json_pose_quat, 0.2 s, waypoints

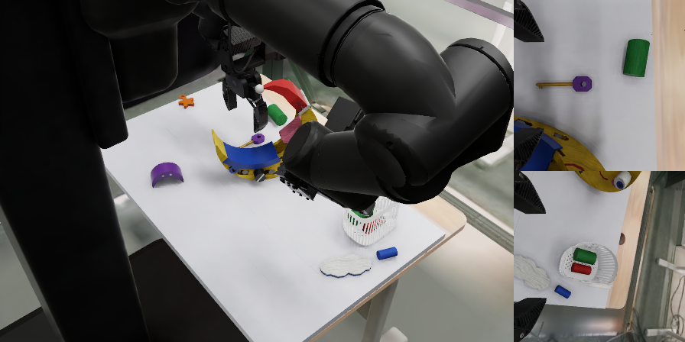R 243 -263 175, 56 15 -82, 26 -97 0, 106. L 310 136 74, 2 0 -100, -2 -100 0, 108. Camera -320 -720 898, 45 58 -68, 79 -61 0
{"right": {"position": [0.243, -0.263, 0.175], "rotation": [0.041, -0.945, -0.125, -0.300], "gripper": 0.106}, "left": {"position": [0.310, 0.136, 0.074], "rotation": [0.001, -1.000, 0.012, -0.012], "gripper": 0.108}}

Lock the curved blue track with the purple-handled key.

{"left": {"position": [0.310, 0.135, 0.074], "rotation": [0.000, -1.000, 0.012, -0.012], "gripper": 0.105}}
